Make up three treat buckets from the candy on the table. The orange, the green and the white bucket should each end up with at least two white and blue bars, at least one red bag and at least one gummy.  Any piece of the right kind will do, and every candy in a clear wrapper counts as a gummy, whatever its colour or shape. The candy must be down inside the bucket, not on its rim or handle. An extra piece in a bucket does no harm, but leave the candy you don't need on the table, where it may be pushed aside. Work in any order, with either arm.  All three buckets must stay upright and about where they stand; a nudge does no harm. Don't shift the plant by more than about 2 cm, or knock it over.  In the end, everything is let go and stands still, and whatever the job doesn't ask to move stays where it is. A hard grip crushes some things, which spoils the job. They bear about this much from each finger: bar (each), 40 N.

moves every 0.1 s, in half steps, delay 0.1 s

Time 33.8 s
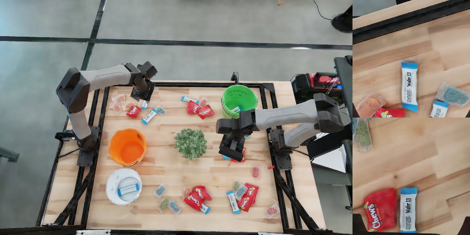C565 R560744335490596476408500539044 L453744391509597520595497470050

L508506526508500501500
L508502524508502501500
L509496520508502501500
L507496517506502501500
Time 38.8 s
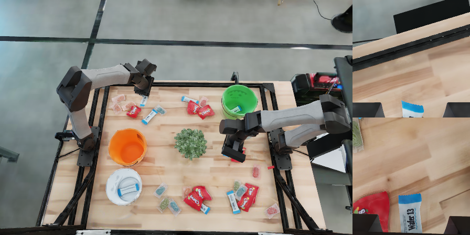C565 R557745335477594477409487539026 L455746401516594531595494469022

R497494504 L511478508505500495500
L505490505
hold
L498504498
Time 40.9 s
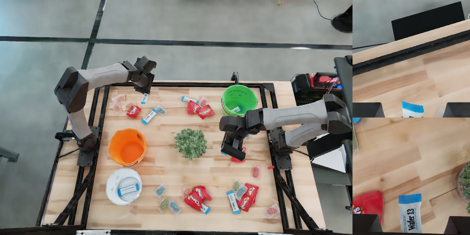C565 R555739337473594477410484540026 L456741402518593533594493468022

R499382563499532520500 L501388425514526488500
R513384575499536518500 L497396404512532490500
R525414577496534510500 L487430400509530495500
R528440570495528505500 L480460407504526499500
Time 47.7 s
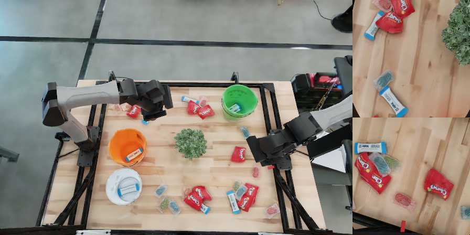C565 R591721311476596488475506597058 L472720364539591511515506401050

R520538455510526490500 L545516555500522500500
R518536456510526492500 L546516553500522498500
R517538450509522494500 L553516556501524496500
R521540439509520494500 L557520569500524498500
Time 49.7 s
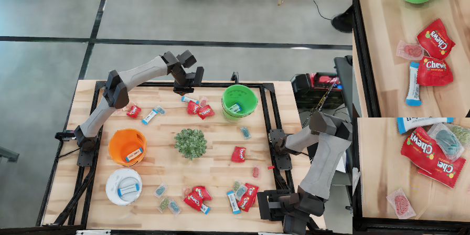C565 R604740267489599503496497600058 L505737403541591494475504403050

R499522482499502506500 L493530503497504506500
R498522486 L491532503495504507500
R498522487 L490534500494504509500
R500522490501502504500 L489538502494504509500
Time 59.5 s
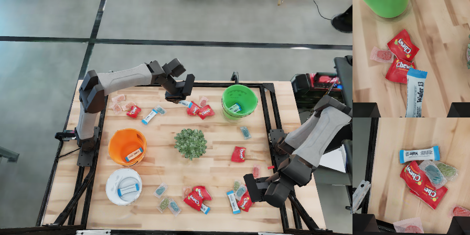C565 R589727281484597482483515597030 L495728383550586491477503403027

R492498570505492505500 L465466447498488498500
R494500570506490503500 L465468447498488498500
R493502576508490501500 L459472444498486498500
R491498588508490503500 L453474435498486500500
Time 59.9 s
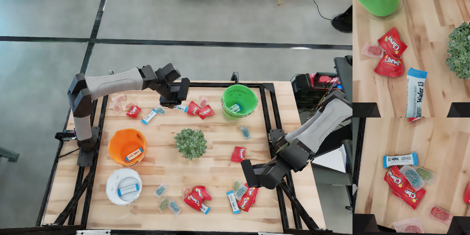C565 R585724293480597484484513598030 L490723373550586492481502402027

R496500566506488503500 L463474447498488498500
R498500567506488501500 L463474447498486500500
R500502571506488499500 L457480442498486502500
R496498582506488501500 L449484430497486504500
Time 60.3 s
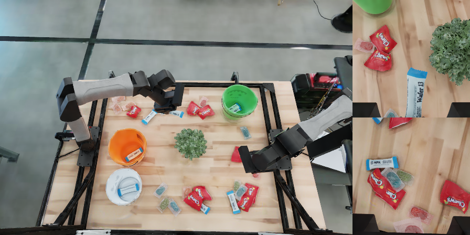C565 R582721306477596487483510598030 L485719364551586494485502401027

R497498562502486500500 L455486443498486502500
R498496560502484500500 L453488445497484504500
R493492564502484500500 L450492440497484506500
R489486573501486504500 L443494429495484505500
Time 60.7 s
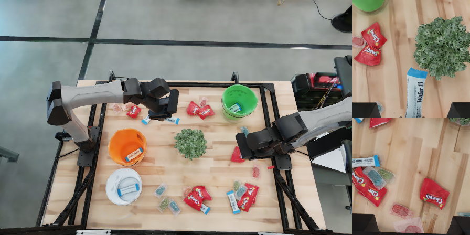C565 R581720318478597489483508598030 L480716354550587496489501401027

R486484554501486506500 L453494443495486503500
R484482554501484508500 L451494445495484503500
R485482562501484506500 L450498440497482506500
R481482574501486506500 L442502427495482507500
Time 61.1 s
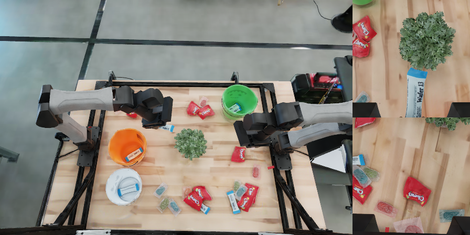C565 R579718328476596490482506598030 L475714345549587496492500400027

R484490554501484504500 L455502445495484505500
R483494552500484502500 L454502449495482505500
R484494558500484502500 L451504445497482506500
R479490572500486502500 L443506429497482508500
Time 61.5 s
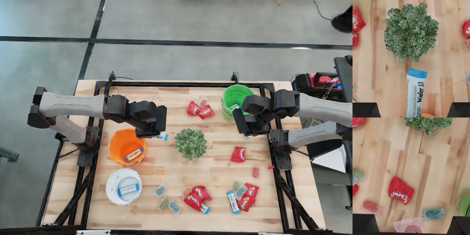C565 R577715341474596490481504598030 L468713332547588496496498400027

R482494554500486502500 L452504447497484504500
R480496553499486504500 L456504450495482503500
R482498558499488504500 L450506447497480506500
R480496570499490504500 L445508433497482508500
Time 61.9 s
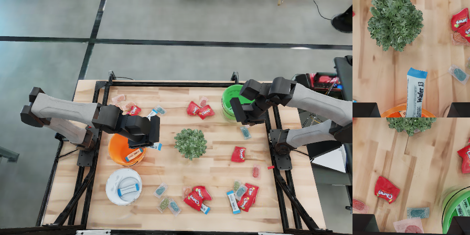C565 R575714350473596491479503598030 L462713323545589497499497400027

R482500554497488504500 L454508449495482505500
R485506552497488504500 L456510452495480503500
R484514554495490503500 L450510449497480506500
R485518562495492503500 L444512435497482508500
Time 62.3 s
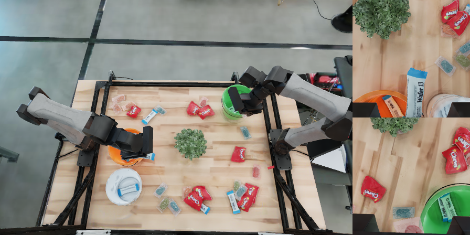C565 R573713361471595491477503597030 L456713312543590497503495400027

R485516550495492503500 L456510452497482506500
R489528541495492505500 L459512454497480504500
R491542537493494507500 L458516450499478506500
R497556538489496504500 L452520439499478508500
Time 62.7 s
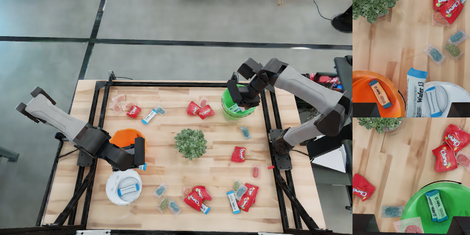C565 R572716371468594490477503597030 L447714301539592498507495400027

R502556523488496500500 L464520451499480508500
R506574509486494500500 L468528454498478510500
R505586507487496502500 L466536453502476513500
R507594505486498502500 L460544448503476515500
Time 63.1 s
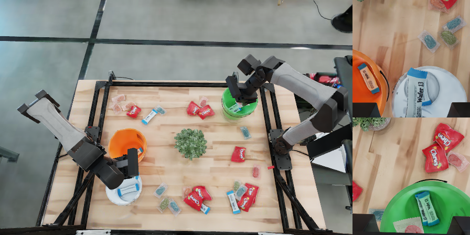C565 R572724378465593489477503597030 L440718292533594502514497401027

R504600503487498502500 L468560460505474517500
R498598502491498503500 L476572473505474517500
R499578494492498501500 L484562489504478513500
R500570490492498501500 L482574497504484513500
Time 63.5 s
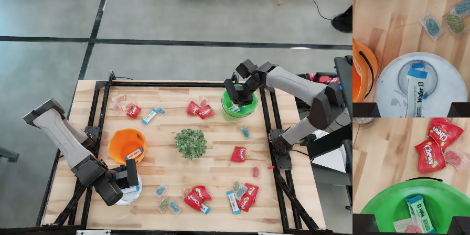C565 R571735381462592489477502597030 L436726287525596508522502403027

R497568495496498501500 L484584501504490511500
R500558490 L483568503504492511500
R499550492494498499500 L485562503503496509500
R494542501499498504500 L495558495496496501500
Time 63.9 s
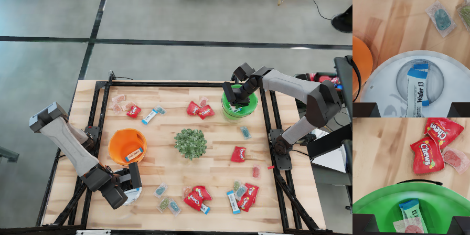C565 R569741383460591491476500597030 L436736286522597511527505404027

R494536497500498502514 L502554488492498499500
R507532485492500497512 L502548488492498499500
R510530479491500494507 L497530491496498501514
R507528481490500496500 L490520500499498504514
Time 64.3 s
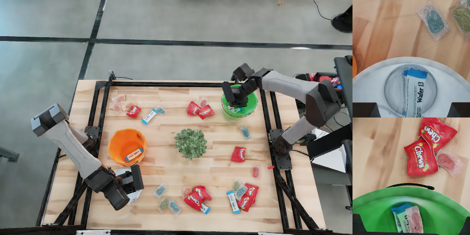C565 R568742385457590494476495597041 L439742283527596506527498404031

R502508490494500499500 L487516506501498506509
R494490497498500502500 L487514506
R489460506503500505500 L492502499498498502500
R479432515507500507500 L497488493494498499500
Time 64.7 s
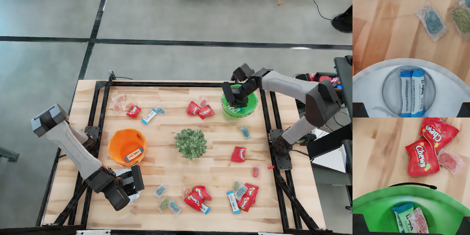C565 R568742384458590492476497597041 L439742283527596506528498404040

R472418523512500512500 L502480490492500499500
R459396513515500509500 L509448483491500494500
R452380498512500502500 L518414477487500492500
R435388491513500498500 L532406477485496493500
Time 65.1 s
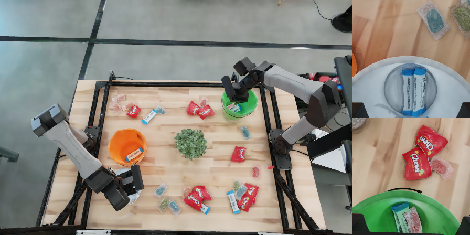C565 R565731386457590493475495597041 L439740283525597507528499404040

R426410493513502496500 L539416487485492495500
R435442491508504489500 L532436502489492502500
R434478493501506482530 L551452509491488506500
R430496496500506480530 L570460504490486508500
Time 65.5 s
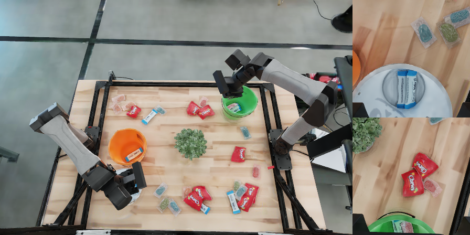C565 R553716384459591497471490595047 L443728282525597503532495405040

R431502498501506482518 L577470501490486508500
R448518497500506480500 L577478501490486510500
R462530495500506480500 L579480500490486510500
R470540495500504478500 L587482499488486508500
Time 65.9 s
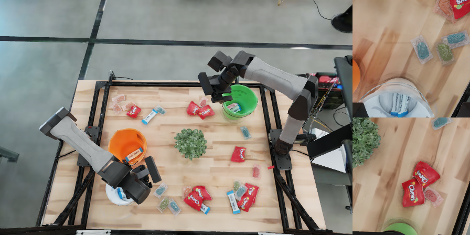C565 R543717382468595495469495595073 L456724282520598503542494409040

R480532497501504482500 L559488498491492505500
R488546500501500482500 L548500502492490509500
R496562501500498480500 L546508504494488513500
R496574501500496476500 L556514506494486513500
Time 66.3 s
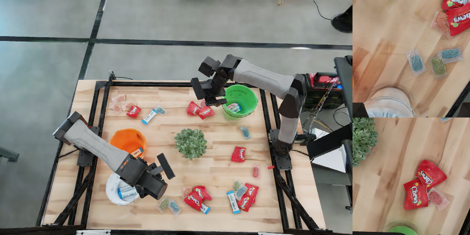C565 R541723381477597493468499595072 L466723283516599502549494413040

R496588501500494478500 L539540511497480520500
R493594503501494482500 L520558512497478526500
R502574500502494486500 L506550509498482522500
R500562500502496490500 L504550503497482518500
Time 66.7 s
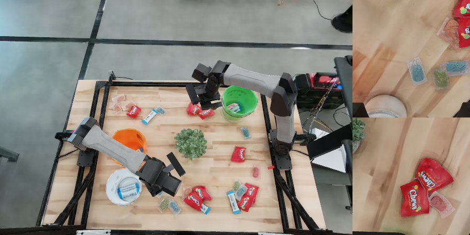C565 R539736383485599493467502594072 L472732285503600503557501418040

R493550503505496495500 L502542500494484511500
R487546504504496499500 L498544502496484511500
R494546499503496494500 L495548505498486512500
R503538494499496492500 L499546504499488508500
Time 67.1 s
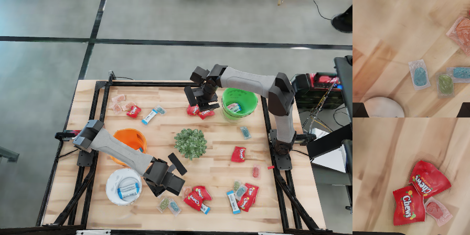C565 R536740385483598496466498594072 L472737284499600502562502421040

R506530491499496492500 L504538501497492504500
R506526491499496492500 L508530501496494499500
R506524491499498492500 L506528503498494502500
R506524491499498494500 L503528505498494502500
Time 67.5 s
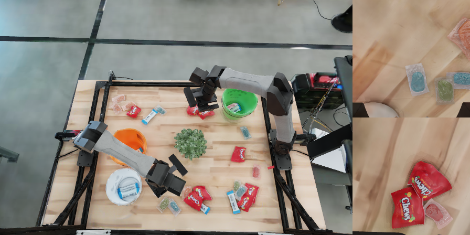C565 R536741385483598496466498594072 L473741283500600500563500422040

R506524491499498494500 L506528503498494502500
R507520493499498494500 L506530503498494502500
R505514497 L503526507497494504500
R502504500 L499522508499496504500
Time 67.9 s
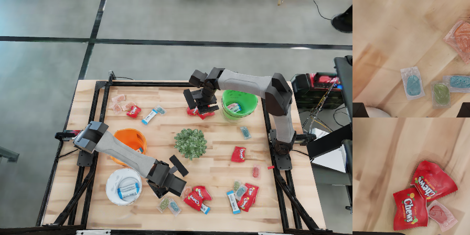C565 R537744383486599495465500594072 L475743282503600499563497423040

R500500500 L496518510499496506500
L496516510499496504500
L496516510499496504500
L496516510501496504500
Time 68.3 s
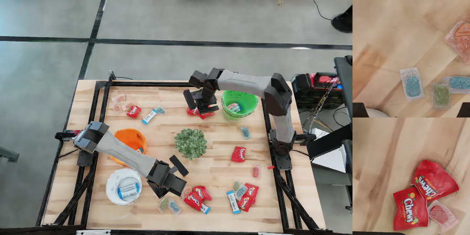C565 R537744384486599495465500594072 L475743282503600499564497423040

L497510508
L499508504
L498504502
hold
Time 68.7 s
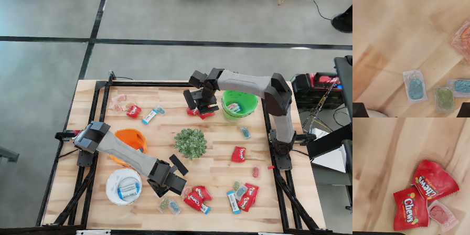C565 R537744384486599495465500594072 L474745284501600499565499424040

hold
hold
R496502497501500494500 L502510500500496502500
R493504493502498488500 L506518503502492502500
R489518492506496479500 L507530507501492504500
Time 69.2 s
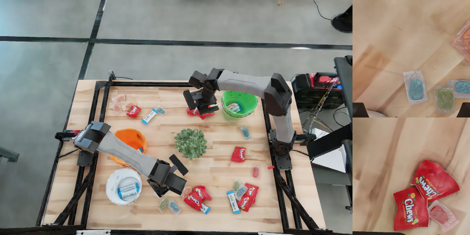C565 R538745382490599494464502593072 L475746284500600499566499425040

R480526499510496475500 L508538512501492504500
R481540507511498484500 L506546509
R486550512510502492500 L503550505
R494544513507506497500 L498544502
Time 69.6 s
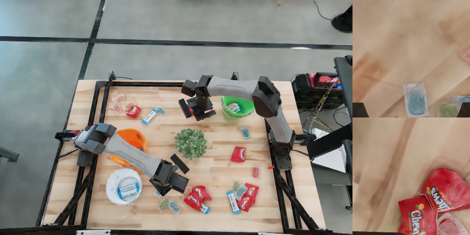C565 R535751381501600497459503591072 L476752285499600499569500427040

R502542511502506498500 L496534499
R510536504501506496500 L498522500
R508530501499506496500 L496524501
R508524501499506496500 L493528505
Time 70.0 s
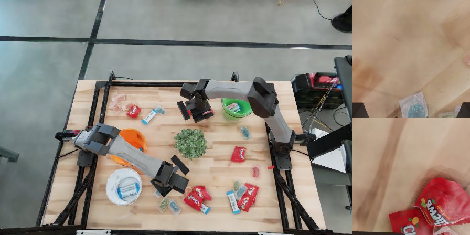C565 R534757382500600499459501591072 L477757284500600498569499428040

R508528501498506498500 L493526505
R508528499498506498500 L495520503
R511526496497504495500 L493520503
R511524494495504495495 L493520503504502503495
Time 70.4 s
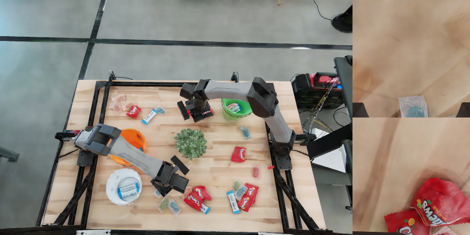C565 R534757383500600503460498591072 L476758284499600497569499428040

R511524494492504497495 L493520505504502503495
R512524492492504497493 L493520505506502503493
R512524488491504494493 L493520503506502503493
R512522488491504494495 L493520503506502503493
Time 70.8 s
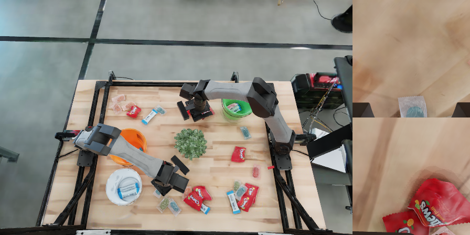C565 R534758384499600504460496591061 L477758284499600497569498428031

R512522488491504494493 L493520503506502503493
R510516492492504497493 L493520503506502503495
R510516492492504497493 L493520503506502503493
R507514497496504497493 L493520503506502503495
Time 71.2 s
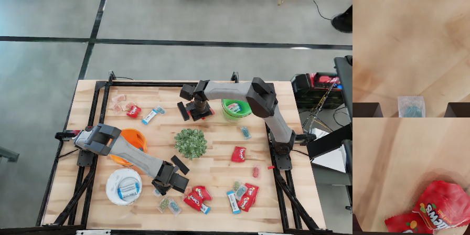C565 R534759382500600501460499592049 L477758284499600497569498428024

R507514495496504497495 L493520503506502503495
R507514497496504497493 L493520503506502503506
R507514497496504497495 L493520503
R506514499496502497495 L493520503
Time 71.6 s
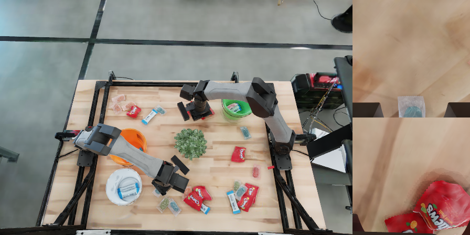C565 R534759382500600501460499592047 L477758284499600497569498428024

R502500500498502502506 L500506502502502498500
R497484504501502504500 L504490499501502494500
R491458506504504513500 L511464496498502487500
R484434509507504519500 L517440493495502481500
R480406511510502524500 L524412490492502474500
R473380518513502531500 L528388489491502468500
R473388518513504529500 L526402490493502472500
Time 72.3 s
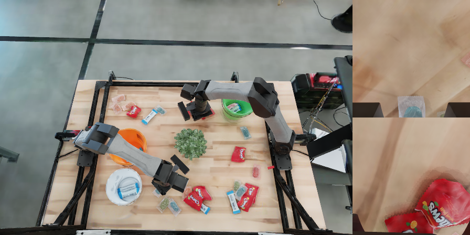C565 R534755382496600502460497592047 L478752284505600494569493428024

R479410517512504522500 L517430493495502481500
R485436514509504516500 L511460496498502487500
R488448512508504514500 L509468497500502490500
R488448512508504514500 L509468497500502490500
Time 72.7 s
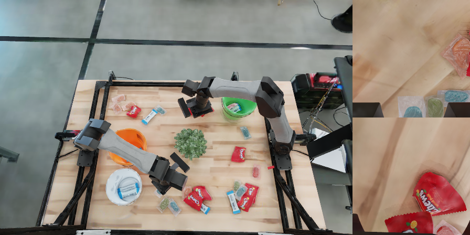C565 R532750382492600503460494591047 L479748283509599492569488428024

R488448512508504514500 L509468497500502490500
R488450512506502511500 L509468497500502490500
R490462510505502509500 L507472497499502492500
R490478510505502507500 L504484499
